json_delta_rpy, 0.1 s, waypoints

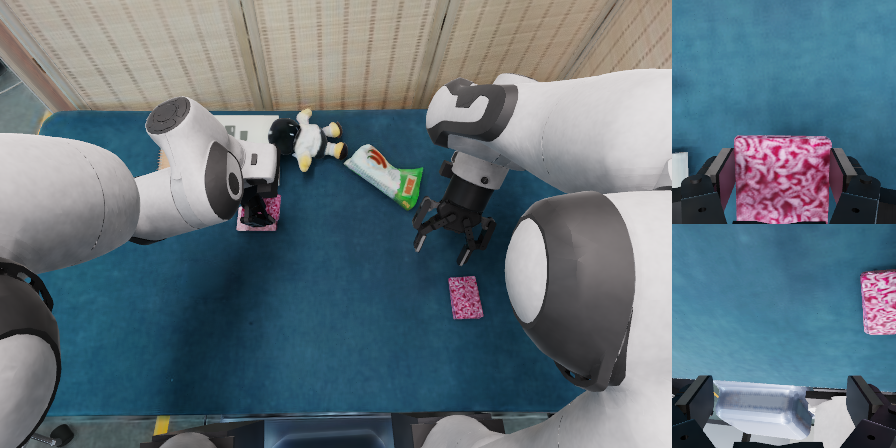R 357 -238 115, -63 34 -70, -31 -93 -17, 78. L 487 89 94, 2 -27 -96, -100 9 -5, 53. Camera 114 -30 875, 38 -2 -92, -6 -100 0

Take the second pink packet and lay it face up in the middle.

{"right": {"position": {"x": 13.4, "y": 59.3, "z": 20.0}, "rotation": {"roll": 12.8, "pitch": 7.1, "yaw": -15.5}}, "left": {"position": {"x": -31.1, "y": -18.3, "z": 30.0}, "rotation": {"roll": -19.8, "pitch": -4.5, "yaw": -2.9}, "grip": 0.51}}
